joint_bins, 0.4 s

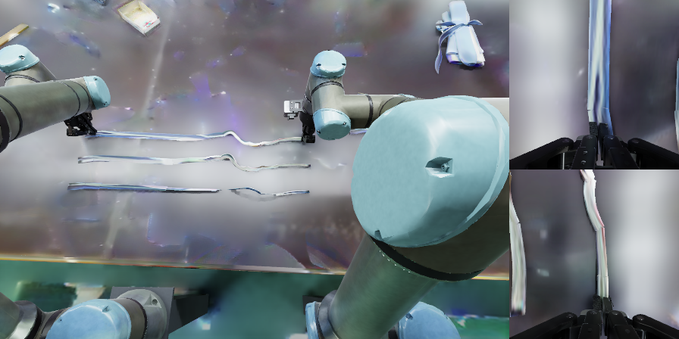R joints 91 -66 112 -136 -90 93, 541 -160 20, 0 0 -100, 100 -2 0, 5. L joints 103 -60 102 -133 -90 -75, 561 564 16, 1 0 -100, -100 3 -1, 5. Camera 81 7 765, 42 0 -91, 1 -100 0

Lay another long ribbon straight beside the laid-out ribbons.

128 128 128 128 128 128 94 128 128 128 128 128 128 94
